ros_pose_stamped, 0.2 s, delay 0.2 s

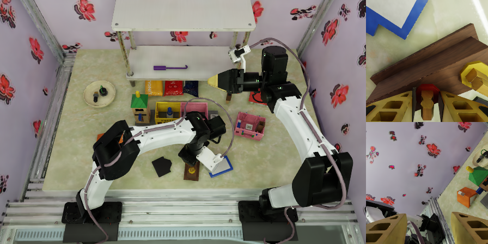R 312 -96 347, 10 99 -10, 56 -14 -82, 40. L 186 -47 59, 1 1 -100, -81 58 0, 22. Camera -166 -4 952, 49 -1 -87, -1 -100 0
right_pose: {position: {x: 0.3120, y: -0.0964, z: 0.3467}, orientation: {x: -0.719, y: -0.189, z: -0.231, w: 0.628}}
right_gripper: {position: 0.0399}
left_pose: {position: {x: 0.1859, y: -0.0470, z: 0.0588}, orientation: {x: -0.456, y: 0.890, z: 0.002, w: 0.004}}
left_gripper: {position: 0.0221}

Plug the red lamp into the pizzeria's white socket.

right_gripper: {position: 0.0396}
left_pose: {position: {x: 0.1861, y: -0.0474, z: 0.0609}, orientation: {x: -0.460, y: 0.888, z: 0.001, w: 0.004}}
left_gripper: {position: 0.0000}
